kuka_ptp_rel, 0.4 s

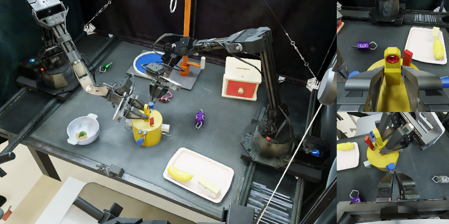R joints -16 23 6 49 68 -112, -26 -7 104, -67 20 -72, 27 96 1, 0. L joints -27 16 33 -65 -39 42, -111 -23 122, 17 -90 -40, -98 -18 -1, 24. Camera -772 -386 948, 62 26 -74, 39 -92 0

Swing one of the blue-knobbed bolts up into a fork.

R: PTP_REL {A1 -0.89, A2 -11.87, A3 9.03, A4 1.14, A5 -4.23, A6 8.10}
R: GRIP(0.4)
L: PTP_REL {A1 -0.16, A2 -0.08, A3 0.03, A4 0.18, A5 -0.01, A6 -0.16}
L: GRIP(0.0)
